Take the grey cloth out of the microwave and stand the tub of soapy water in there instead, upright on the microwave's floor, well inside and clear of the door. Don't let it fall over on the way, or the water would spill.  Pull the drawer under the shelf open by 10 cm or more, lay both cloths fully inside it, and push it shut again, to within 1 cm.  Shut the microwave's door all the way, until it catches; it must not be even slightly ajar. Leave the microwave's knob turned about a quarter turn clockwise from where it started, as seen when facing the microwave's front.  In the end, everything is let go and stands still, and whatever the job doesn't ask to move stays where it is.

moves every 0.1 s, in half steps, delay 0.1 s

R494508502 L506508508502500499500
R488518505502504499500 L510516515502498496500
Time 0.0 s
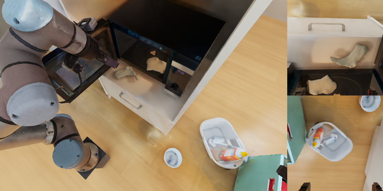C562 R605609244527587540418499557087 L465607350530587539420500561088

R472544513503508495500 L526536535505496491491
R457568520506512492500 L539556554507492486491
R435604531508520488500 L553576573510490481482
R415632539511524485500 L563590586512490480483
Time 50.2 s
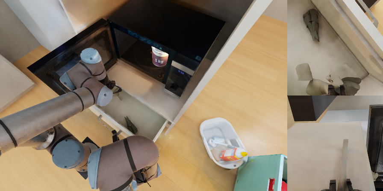C562 R454709300464514592495401513017 L443688356500600500403500477009

L495712497
L495706497
L493700495
L495678494
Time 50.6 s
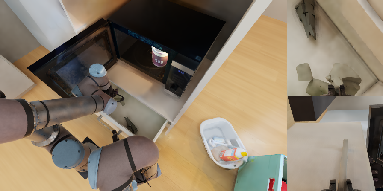C562 R454709300464514592495401513017 L443713357500600500403500477009

L496656493
L510630481
L526608471497500503492
L546586455
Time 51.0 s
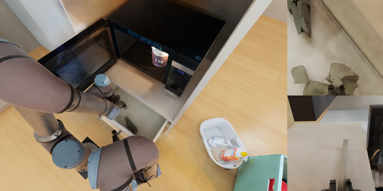C562 R454709300464514592495401513017 L443732356500600500403500477009

L560570443494500505492
L566560435491500508492
L567556430488500507492
L561556426483500511492
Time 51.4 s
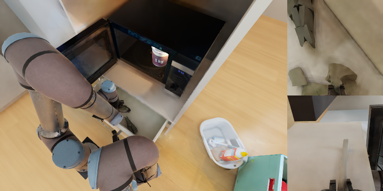C562 R454709300464514592495401513017 L450741350498600498403498477009

L554558427480500514492
L543552436483500514492
L532544448485502513492
L519530464489502509492
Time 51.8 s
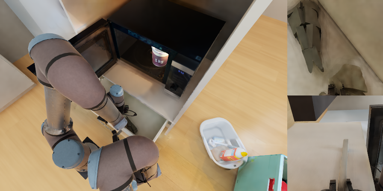C562 R454709300464514592495401513017 L456748342494599491403492477009

L512520477494502505492
L507512486
L502506493
L501504494
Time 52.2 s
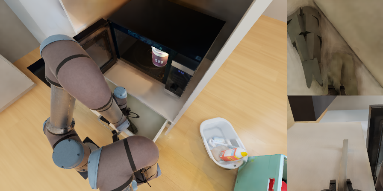C562 R454709300464514592495401513017 L458750339491599488403488478009

hold
hold
hold
hold
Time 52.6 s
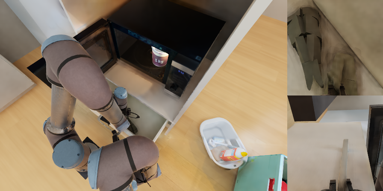C562 R454709300464514592495401513017 L459751338491599488403488478009

L500500500500500500528
L500500500500500500528
L498498501500498500528
L498498501500498500528
